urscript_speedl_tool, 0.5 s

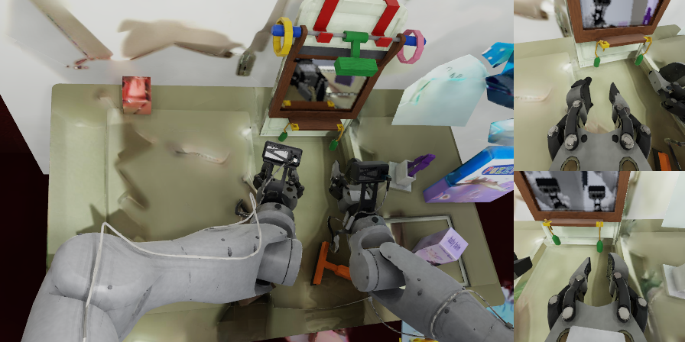R 397 817 375, -13 25 96, 99 0 14, 29. L 257 811 355, 24 43 87, 97 -14 -20, 29. Camera 866, 22 90 37, 97 -24 0

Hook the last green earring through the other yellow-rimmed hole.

halt
